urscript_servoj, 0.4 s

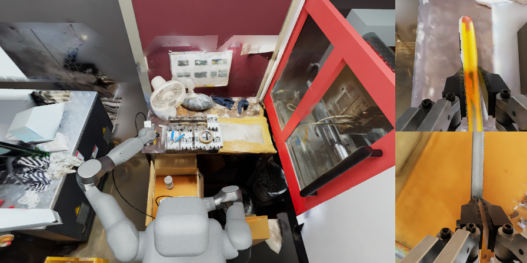R joints -16 80 -70 104 114 -19 79, 248 142 -169, 22 14 -96, 53 -85 -1, 7. L joints -34 -52 80 -77 -138 28 -46, 705 231 60, 51 4 -86, 9 -100 1, 14. Camera -83 -27 1283, 56 -3 -83, -2 -100 3
servoj([-0.2734, 1.4030, -1.2174, 1.8203, 1.9891, -0.3292, 1.3816]) # right
rq_move(238) # right
servoj([-0.5994, -0.9053, 1.3884, -1.3517, -2.4036, 0.4851, -0.8038]) # left
rq_move(218) # left

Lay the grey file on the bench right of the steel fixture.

servoj([-0.2523, 1.3902, -1.1981, 1.8632, 2.0198, -0.3337, 1.4226]) # right
rq_move(255) # right
servoj([-0.6214, -0.8893, 1.3863, -1.3700, -2.4133, 0.4964, -0.8115]) # left
rq_move(255) # left
